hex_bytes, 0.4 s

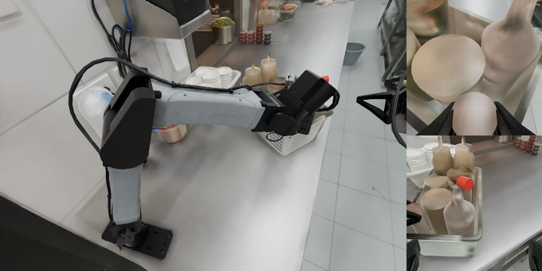R 365 304 379, -46 31 83, 87 -1 49, 98. L 200 388 421, 39 57 72, 88 -1 -48, 32. Camera 549, -11 71 69, 99 15 0

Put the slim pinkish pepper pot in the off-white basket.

8008008008008008000127FE8037FF800800800FFF
